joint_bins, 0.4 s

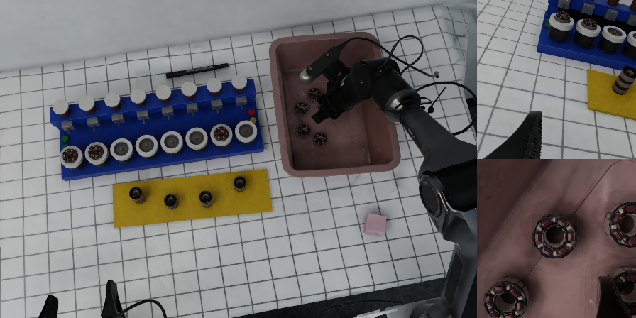R joints 6 123 -89 9 47 -30, 464 -232 28, 22 13 -97, 50 -86 0, 25. L joints -6 0 -1 3 26 -18, 172 288 144, 93 -8 -37, 0 -98 21, 100. Camera 99 40 953, 29 -6 -95, -21 -98 0

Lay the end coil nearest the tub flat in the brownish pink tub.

128 128 128 128 128 128 35 128 128 128 128 128 128 255
